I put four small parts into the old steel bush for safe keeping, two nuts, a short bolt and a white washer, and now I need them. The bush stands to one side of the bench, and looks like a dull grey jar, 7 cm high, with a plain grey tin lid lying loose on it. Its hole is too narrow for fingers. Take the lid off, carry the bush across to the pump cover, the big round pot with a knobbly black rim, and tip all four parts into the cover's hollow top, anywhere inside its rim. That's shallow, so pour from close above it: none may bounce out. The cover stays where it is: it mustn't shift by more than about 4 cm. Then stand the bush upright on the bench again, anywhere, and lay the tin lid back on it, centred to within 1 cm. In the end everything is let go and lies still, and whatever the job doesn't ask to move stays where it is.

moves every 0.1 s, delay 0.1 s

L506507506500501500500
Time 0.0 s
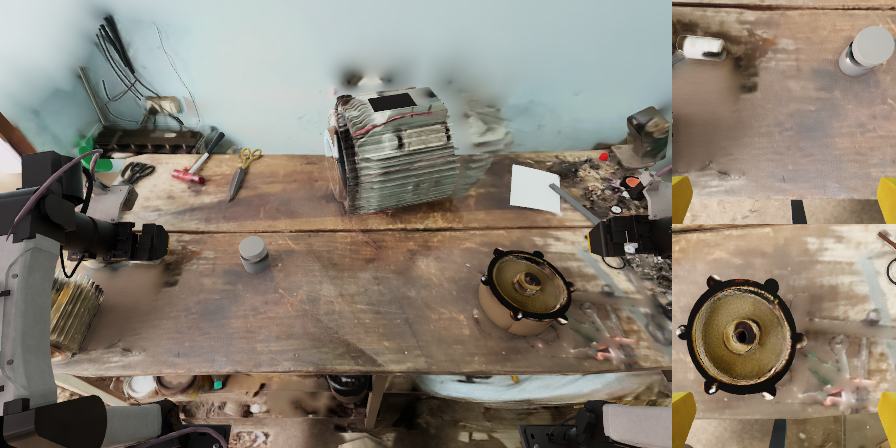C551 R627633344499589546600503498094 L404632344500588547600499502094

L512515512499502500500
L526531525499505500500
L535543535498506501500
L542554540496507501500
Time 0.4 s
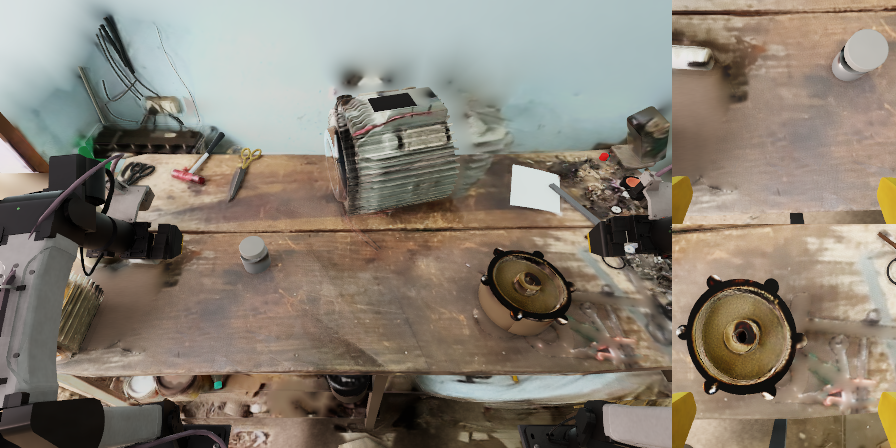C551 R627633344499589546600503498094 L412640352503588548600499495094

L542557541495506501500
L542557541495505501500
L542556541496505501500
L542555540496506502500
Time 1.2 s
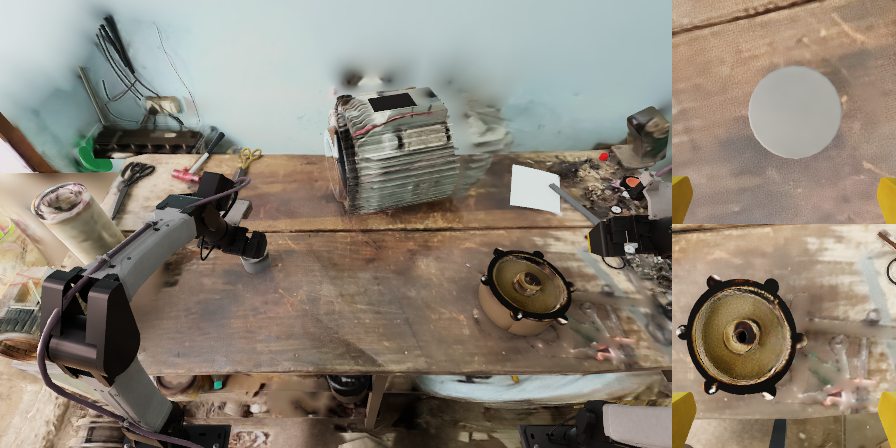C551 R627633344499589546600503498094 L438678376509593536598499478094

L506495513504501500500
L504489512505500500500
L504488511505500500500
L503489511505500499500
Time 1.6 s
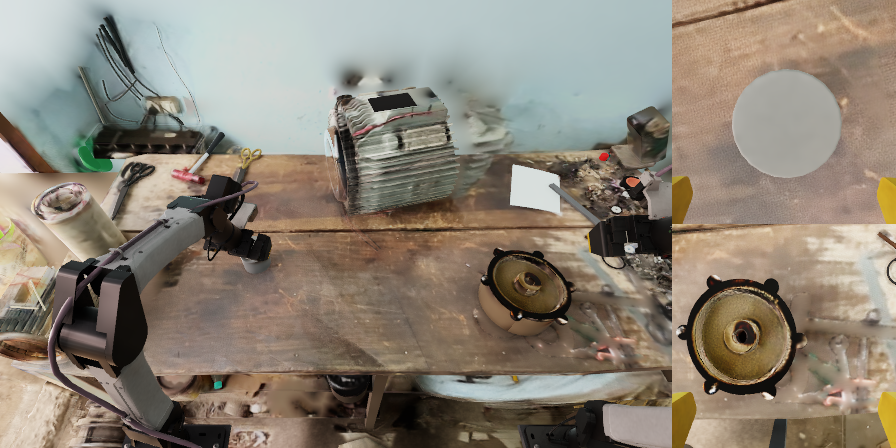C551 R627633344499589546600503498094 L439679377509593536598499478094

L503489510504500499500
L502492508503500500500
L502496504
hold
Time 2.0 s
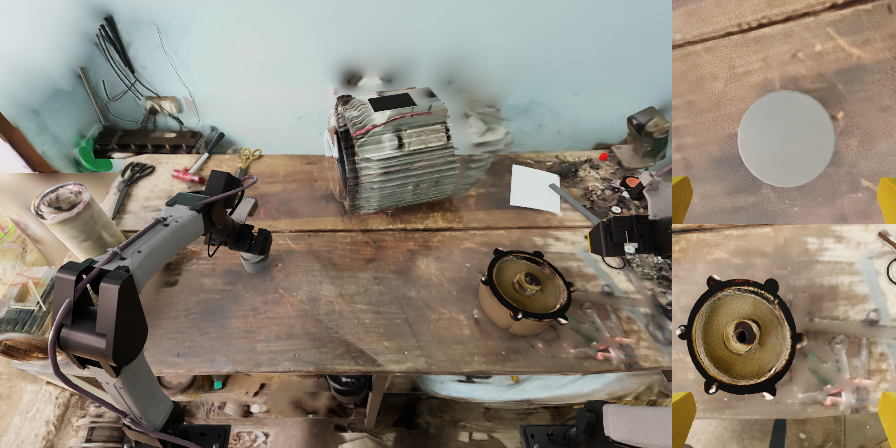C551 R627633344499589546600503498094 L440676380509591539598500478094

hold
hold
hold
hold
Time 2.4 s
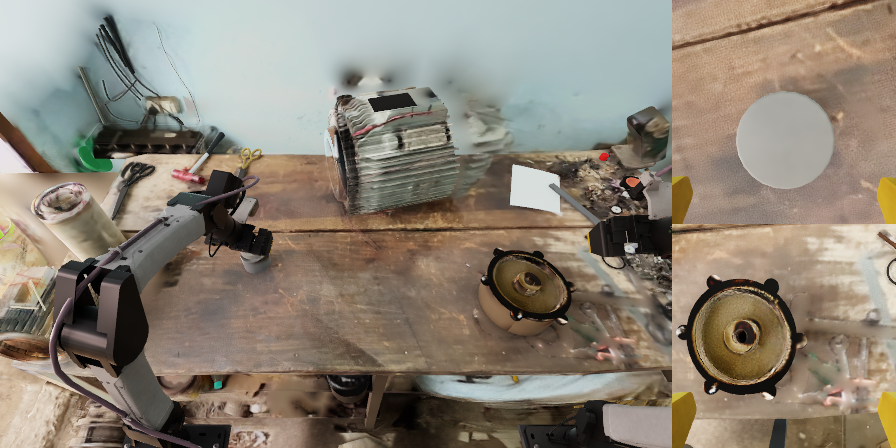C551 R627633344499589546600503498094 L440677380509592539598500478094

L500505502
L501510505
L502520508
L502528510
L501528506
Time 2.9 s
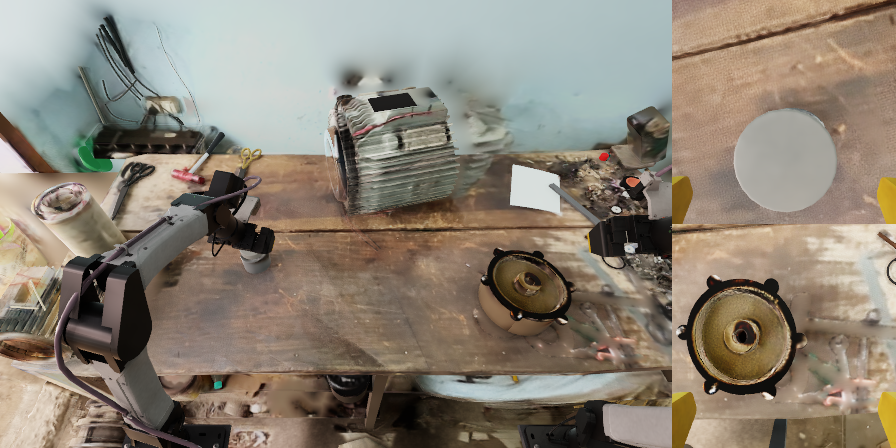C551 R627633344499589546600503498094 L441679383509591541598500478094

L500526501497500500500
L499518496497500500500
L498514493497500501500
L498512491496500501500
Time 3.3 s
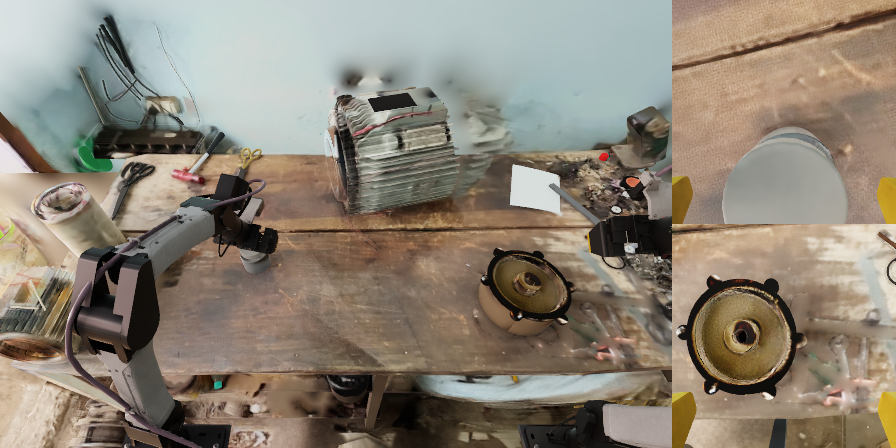C551 R627633344499589546600503498094 L441683386509590542598500478094

L498511491496500501500
L498511492496500500500
L498511492496501500500
L498510492497501500500
L498507495
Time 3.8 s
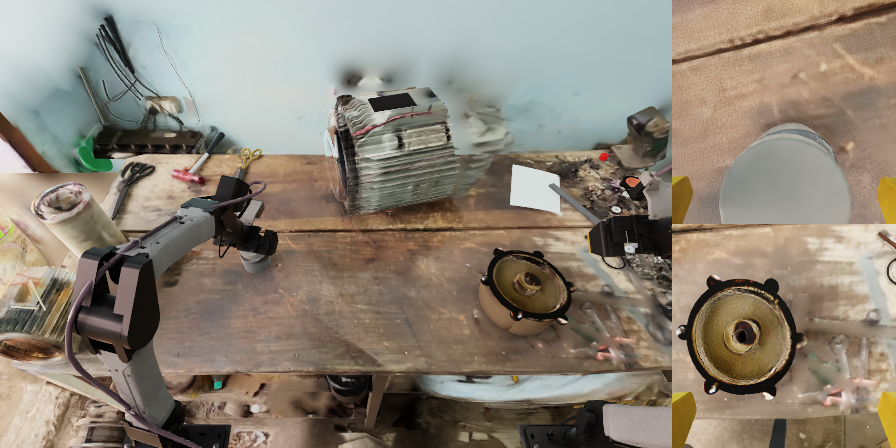C551 R627633344499589546600503498094 L441686385509591540598500478094

L499503498
hold
hold
hold
L501498500
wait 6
L500498500500500500460
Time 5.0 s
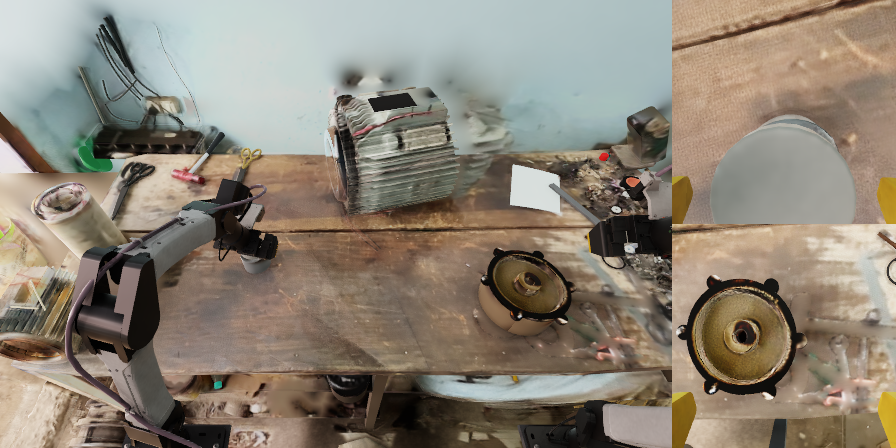C551 R627633344499589546600503498094 L441687384509592539597500478094

L500498500500500500460
L500498501500500500460
L500498501500500500460
L500498501500499500460
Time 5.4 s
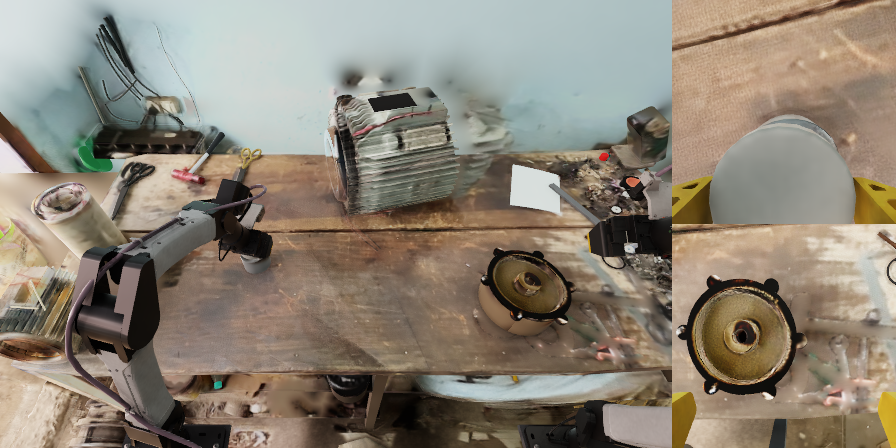C551 R627633344499589546600503498094 L441687384509592539597500478065

L500498501500499500460
L501494500
L502489499501500500490
L513484490501503500490
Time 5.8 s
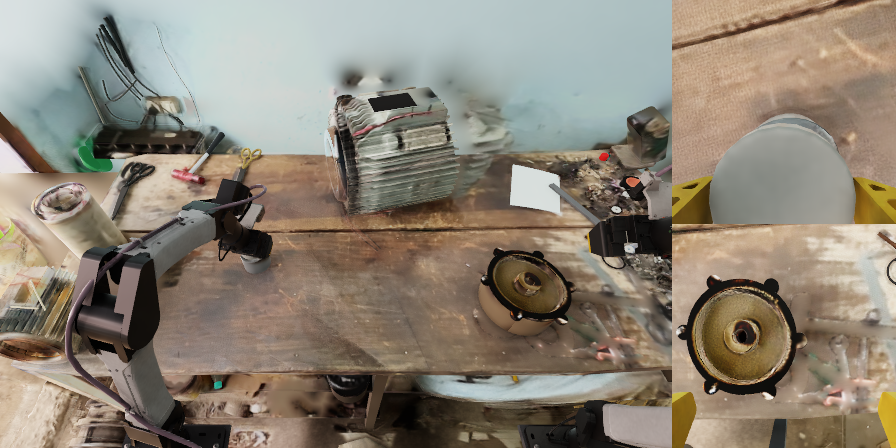C551 R627633344499589546600503498094 L441687384509592538597500478065

L524478482502506500490
L543481469502512500490
L553486461503515499490
L550509457502515500490
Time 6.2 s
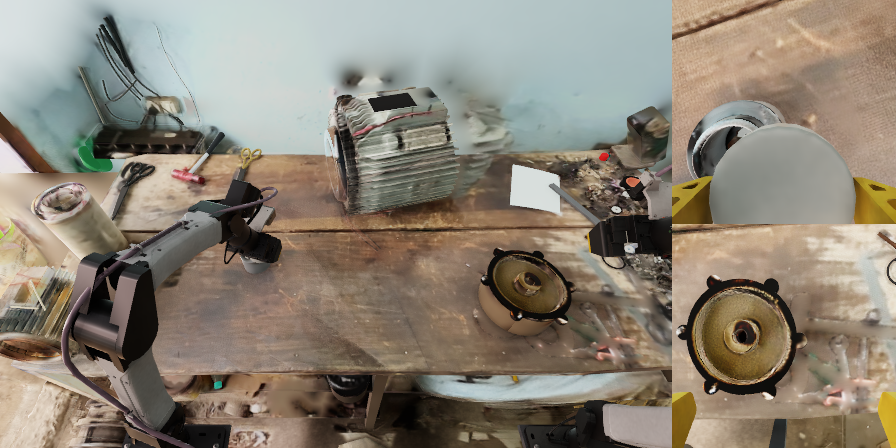C551 R627633344499589546600503498094 L451683377513592537595500468065

L543528461501514500490
L526543472500509501490
L514549481499505501490
L505542490
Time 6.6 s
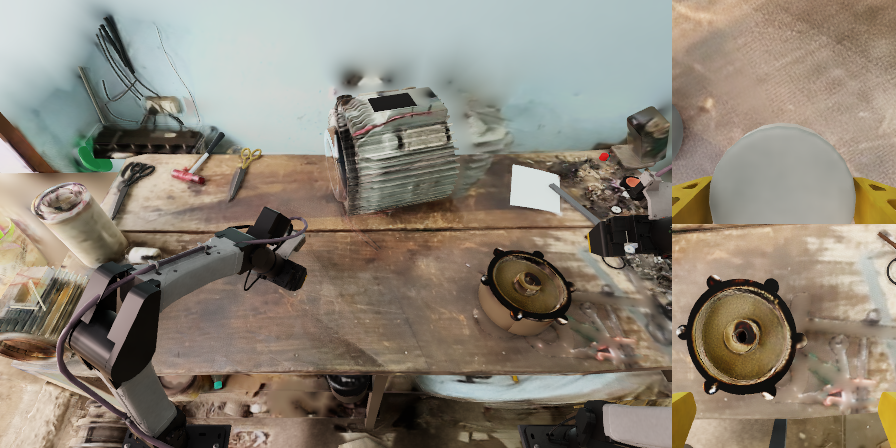C551 R627633344499589546600503498094 L466691366521591537588500452065

L499540493498500502490
L496530495497499502490
L497520496
L498513497
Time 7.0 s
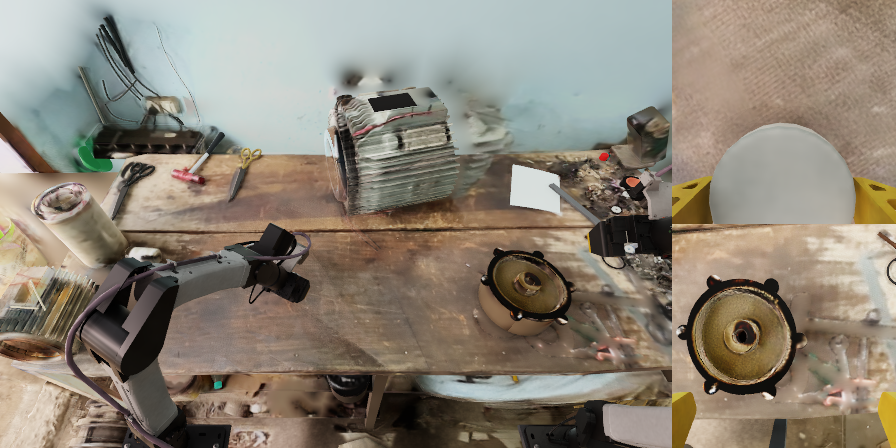C551 R627633344499589546600503498094 L466701365521591536587500451065

L498510498
L498510497
L498510497
L498510497
L498510497
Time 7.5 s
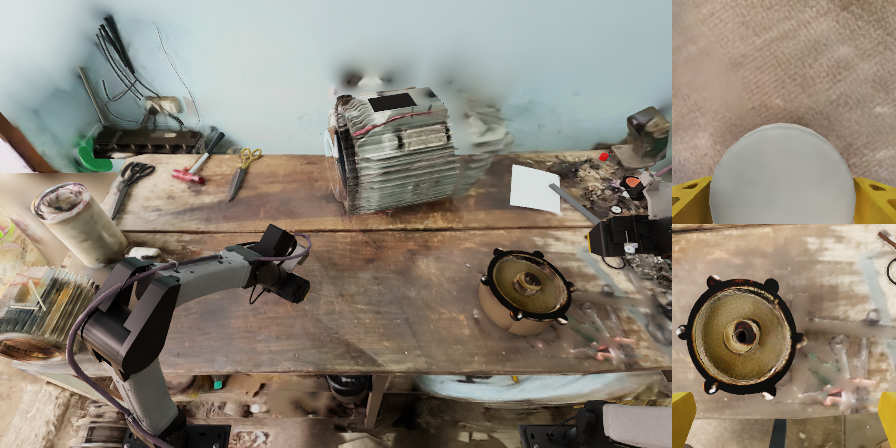C551 R627633344499589546600503498094 L467701365521591536587500451065

L498508498
L499504499
hold
hold
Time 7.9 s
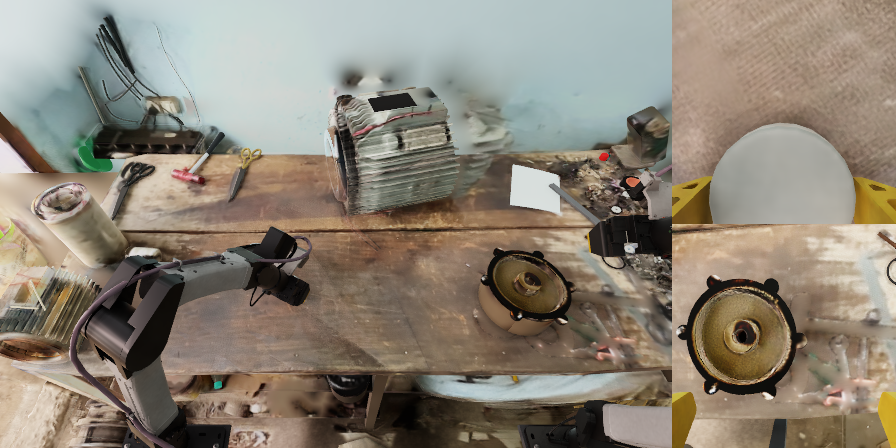C551 R627633344499589546600503498094 L466704364520592535587500451065

L500499500501500500530
L500499500501500500530
L498486501500500500524
L497474502
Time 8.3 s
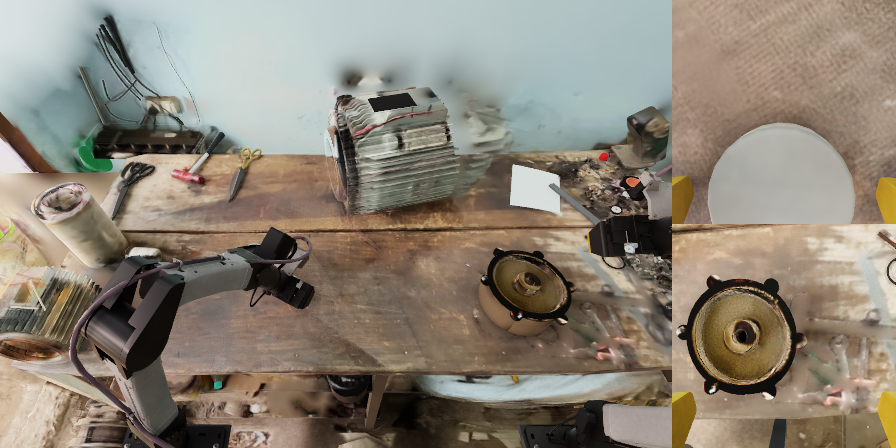C551 R627633344499589546600503498094 L466704364520592534587500451093

L493451508502499499500
L493427518506498497500
L478426530509493496500
L464436537510488496500
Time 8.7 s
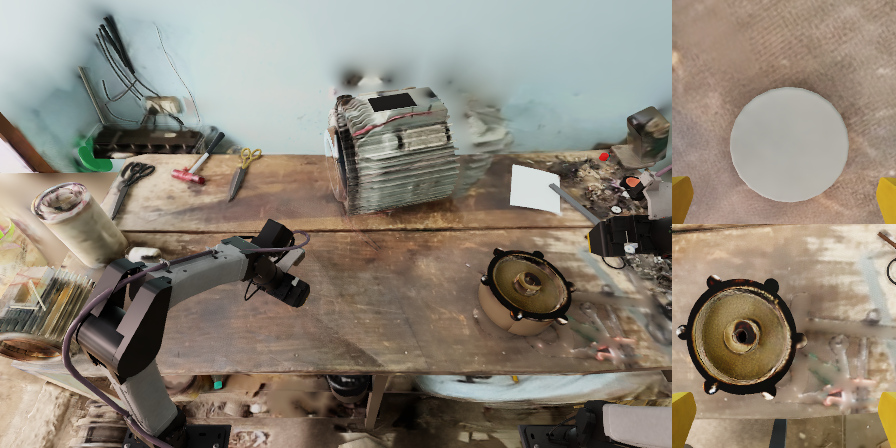C551 R627633344499589546600503498094 L462692363516594531589500454093

L448460537507484497500
L441475536505482499500
L452479530504485499500
L466481524504489499500
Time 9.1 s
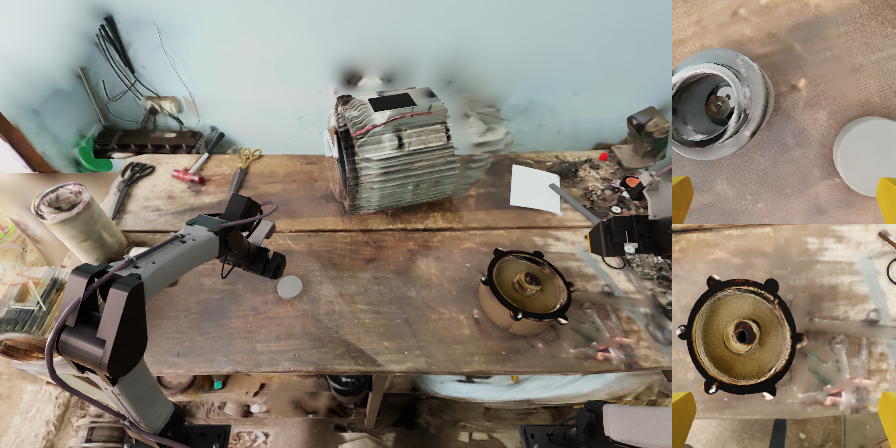C551 R627633344499589546600503498094 L446686372511593536596500471093

L483486516503494499500
L491491510502497500500
L496492507
L496492507
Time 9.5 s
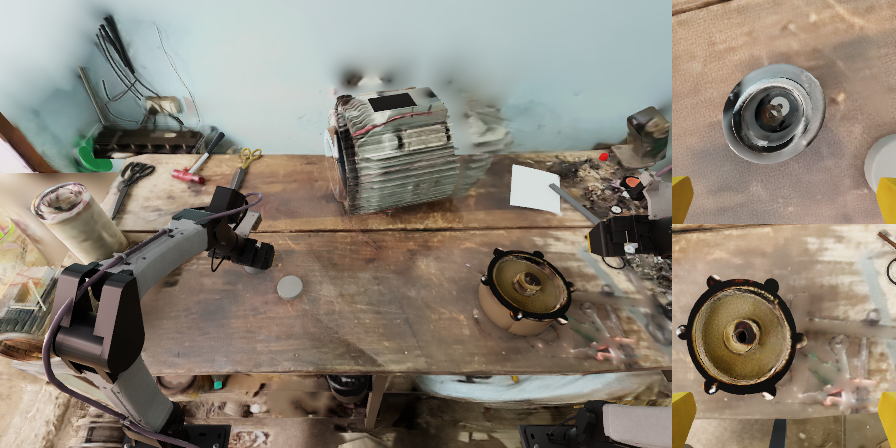C551 R627633344499589546600503498094 L441684375510592538597500476093

L497492507
L496492507
L497493506
L497496503
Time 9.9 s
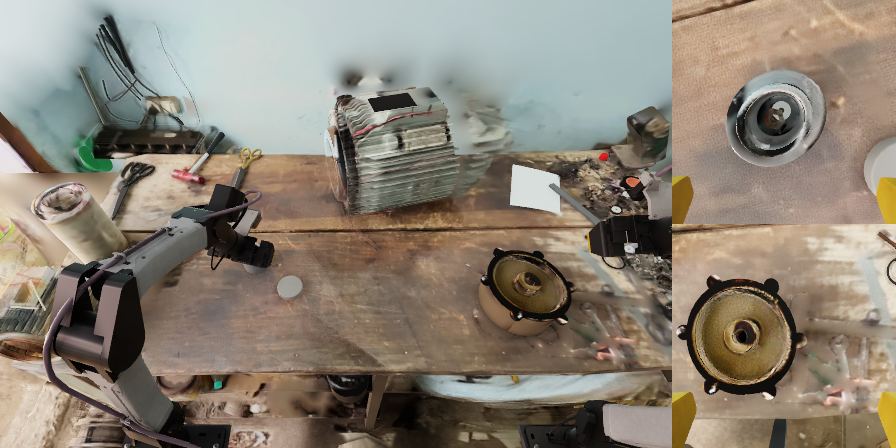C551 R627633344499589546600503498094 L440682376510592539597500477093

L498498502
hold
hold
hold
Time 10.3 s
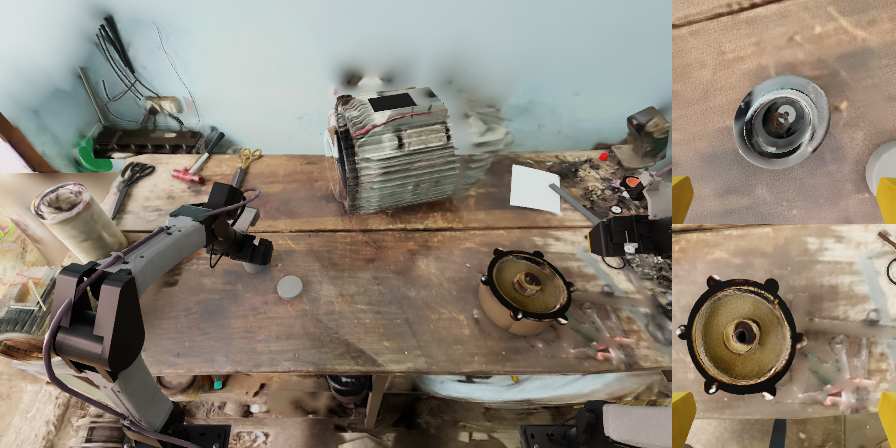C551 R627633344499589546600503498094 L440682377509591539597500477093

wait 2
L501509504
L502518508
L502531514
L502540515
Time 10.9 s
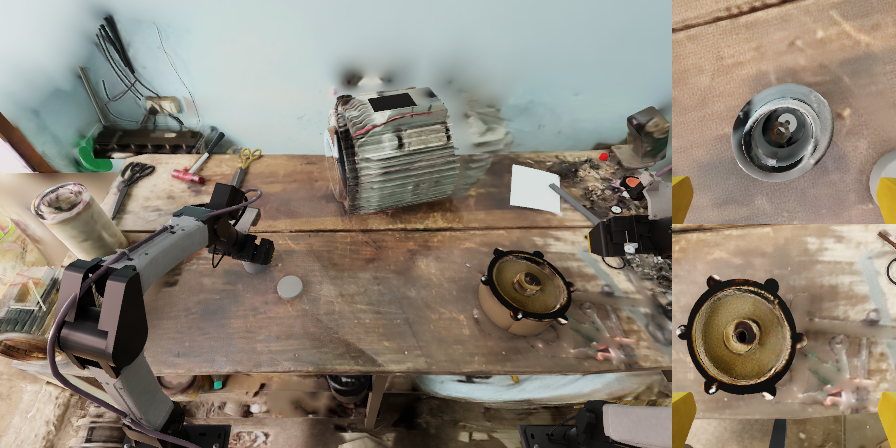C551 R627633344499589546600503498094 L441686380510591541597500477093

L501541511
L501539506497499500500
L500526499
L499517495
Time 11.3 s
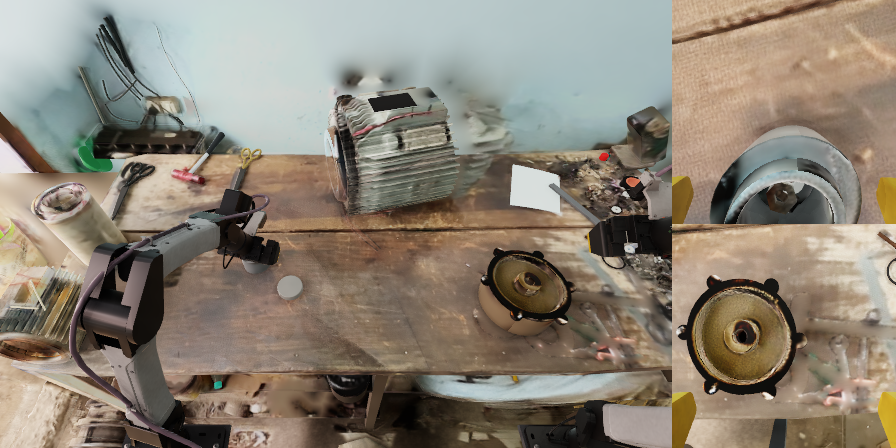C551 R627633344499589546600503498094 L441695386509591541598500478093

L498510493
L498509493
L499509493
L499509493
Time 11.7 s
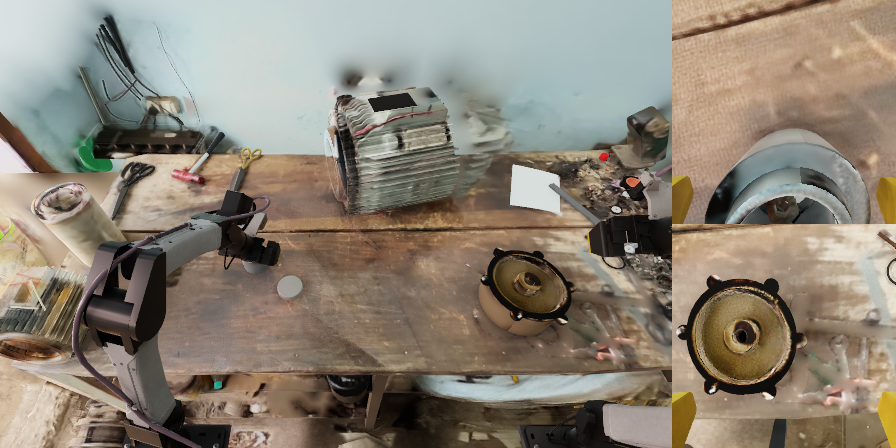C551 R627633344499589546600503498094 L441696386509591541598500478093

L499507494
L500504496
L500502498
hold
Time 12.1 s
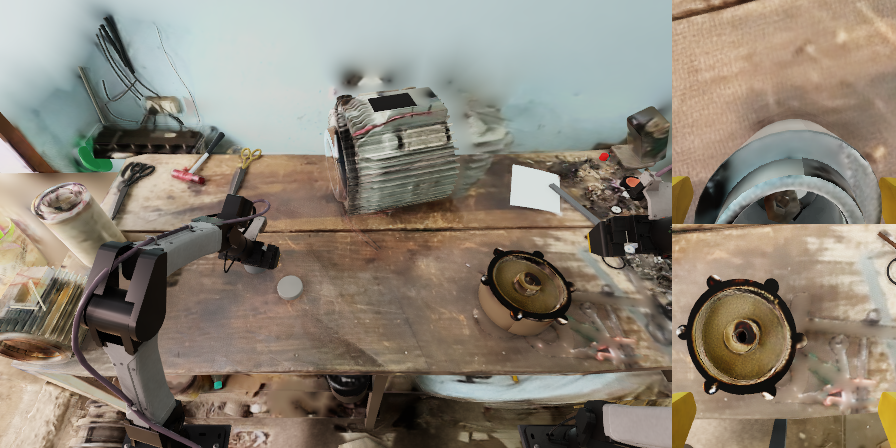C551 R627633344499589546600503498094 L441698384509592539598500478093

hold
hold
hold
L500499500500501500460
L500499500500501500460
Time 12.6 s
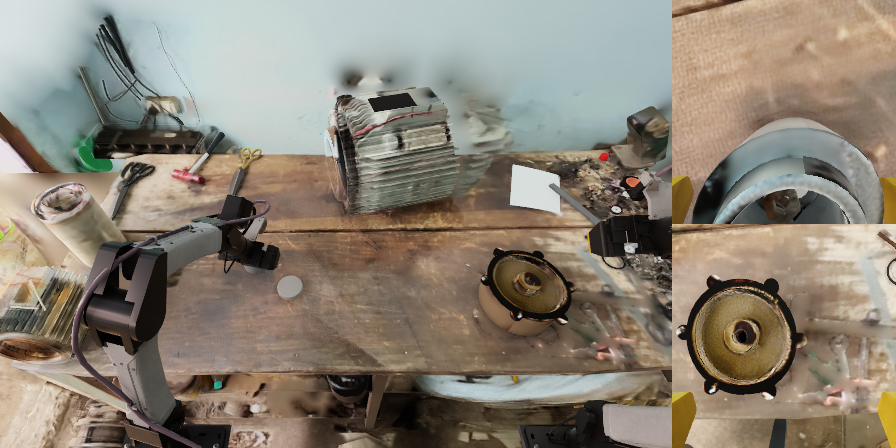C551 R627633344499589546600503498094 L441699384509592539598500478083

L500499500500500500460
L500499501500500501460
L500499501500500501460
L500499501500500500460
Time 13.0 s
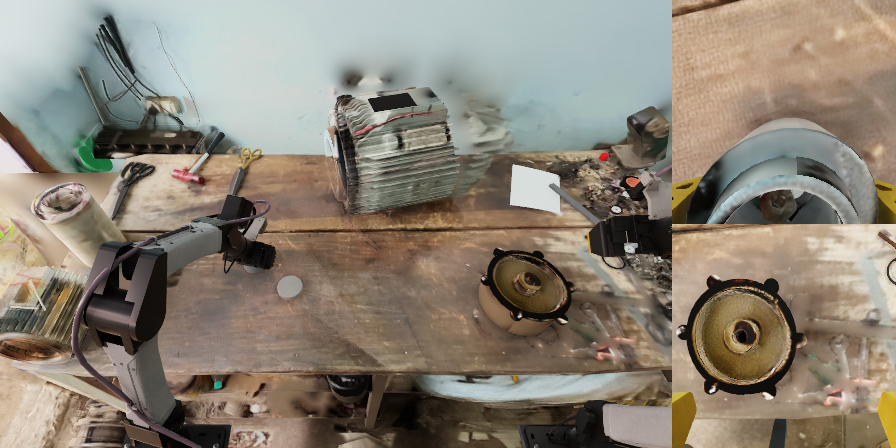C551 R627633344499589546600503498094 L441699384510592539598499478070

L501492500
L502486500
L507469500
L513453502502501500490
L530448503506505499490
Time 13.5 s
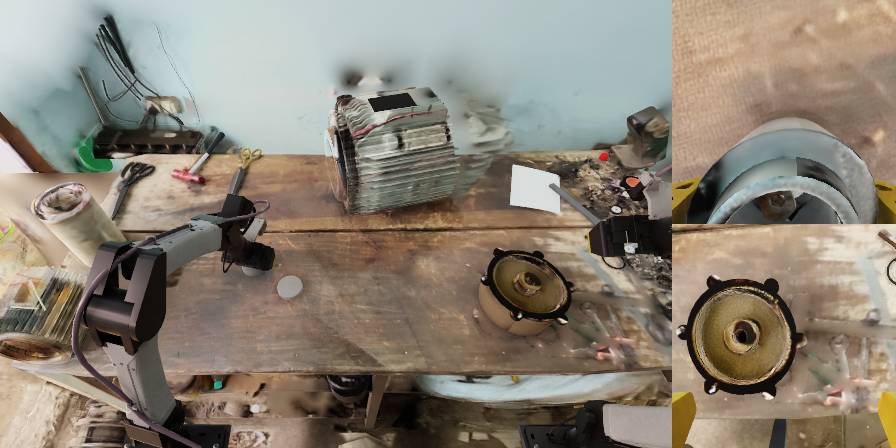C551 R627633344499589546600503498094 L440698379507595530598499479070

L548443509511509497490
L570447509513514495490
L582454504512517494490
L587463500510519494490
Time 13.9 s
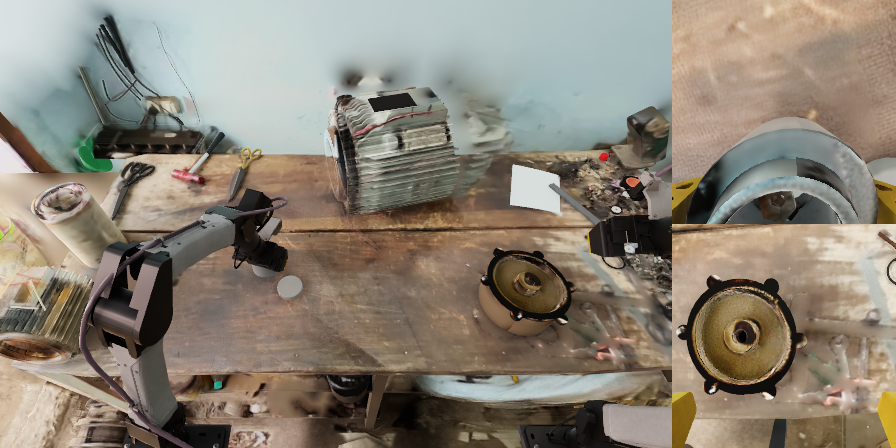C551 R627633344499589546600503498094 L453692378509595530595501468070

L587471497508519495490
L586478496506519495490
L586479494506519495490
L587477495506519494490
